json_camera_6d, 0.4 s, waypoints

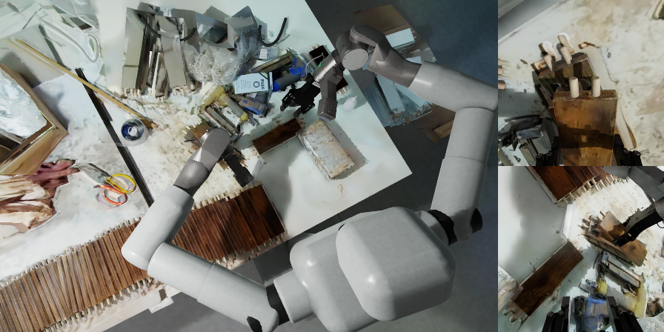R 127 -172 1059, -52 49 70, -85 -31 -42, 42. L -105 -55 1184, -10 4 99, -77 63 -11, 59. Camera 1209, 0 -17 -99
{"right": {"position": [0.127, -0.172, 1.059], "rotation": [-0.012, 0.813, -0.583, -0.852, -0.313, -0.419], "gripper": 0.042}, "left": {"position": [-0.105, -0.055, 1.184], "rotation": [0.627, 0.779, 0.033, -0.773, 0.626, -0.105], "gripper": 0.059}}

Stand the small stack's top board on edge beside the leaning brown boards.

{"right": {"position": [0.103, -0.144, 1.058], "rotation": [0.131, 0.870, -0.476, -0.857, -0.142, -0.496], "gripper": 0.042}, "left": {"position": [-0.070, -0.054, 1.121], "rotation": [0.600, 0.800, 0.000, -0.789, 0.592, 0.162], "gripper": 0.018}}
